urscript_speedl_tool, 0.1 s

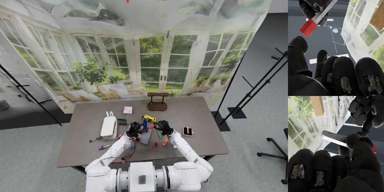R 73 979 508, -100 -1 -8, 4 80 -60, 5, tips -8 -143 201, 0 -147 190, -10 -118 108, 4 -116 106, 15 -113 97. L -3 965 484, 98 -15 -14, -3 -78 62, 30, tips -18 138 198, -5 164 187, -8 128 111, 4 125 96, 20 119 86. Camera 1268, -1 76 65, 100 1 0

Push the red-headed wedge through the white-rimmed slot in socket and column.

speedl(in_tool([0.003, -0.001, 0.001, 0.00, 0.00, 0.00]), a=5) # right
rq_move(255) # right
set_thumb([0.000, 0.000, 0.000]) # right
set_index([0.000, 0.000, 0.000]) # right
set_middle([0.000, 0.000, 0.000]) # right
set_ring([0.000, 0.000, 0.000]) # right
set_little([0.000, 0.000, 0.000]) # right
speedl(in_tool([0.000, 0.000, 0.000, 0.00, 0.00, 0.00]), a=5) # left
rq_move(171) # left
set_thumb([0.000, 0.000, 0.000]) # left
set_index([0.000, 0.000, 0.000]) # left
set_middle([0.000, 0.000, 0.000]) # left
set_ring([0.000, 0.000, 0.000]) # left
set_little([0.000, 0.000, 0.000]) # left
